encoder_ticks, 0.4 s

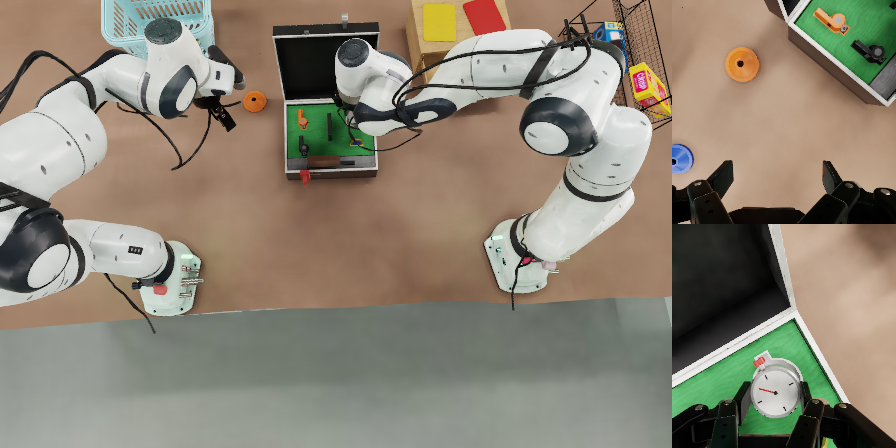R joints 30 24 20 -114 -21 136 95, 401 -67 97, 7 -5 -100, -51 -86 0, 52. L joints -12 -19 -19 -147 -8 129 27, 362 309 216, 0 0 -100, -79 -61 0, 89. Camera -156 16 1217, 20 0 -98, -6 -100 -1
2393,2321,2280,754,1815,3597,3128,52,1912,1837,1826,379,1963,3519,2357,89

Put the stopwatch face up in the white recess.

2402,2327,2270,753,1801,3604,3147,12,1912,1837,1826,379,1963,3519,2357,89
